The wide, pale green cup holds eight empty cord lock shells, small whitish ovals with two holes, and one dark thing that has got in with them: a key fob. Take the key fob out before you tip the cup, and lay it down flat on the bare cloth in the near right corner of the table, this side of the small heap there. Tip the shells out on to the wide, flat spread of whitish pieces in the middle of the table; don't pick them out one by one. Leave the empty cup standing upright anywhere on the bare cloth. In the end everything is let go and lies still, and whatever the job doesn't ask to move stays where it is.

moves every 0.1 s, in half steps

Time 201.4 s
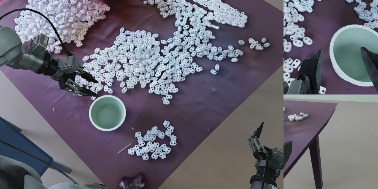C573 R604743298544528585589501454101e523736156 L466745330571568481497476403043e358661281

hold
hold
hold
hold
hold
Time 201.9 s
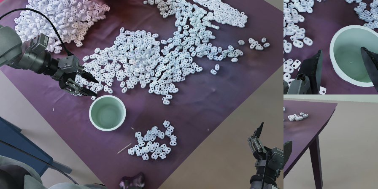C573 R604743298544528585589501454101e523736156 L466745330571568481497476403043e358661281

hold
hold
hold
hold
hold
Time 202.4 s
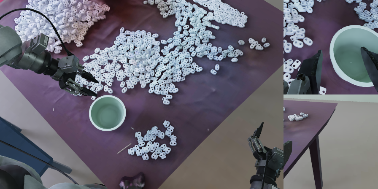C573 R604743298544528585589501454101e523736156 L466745330571568481497477403043e358661281

done
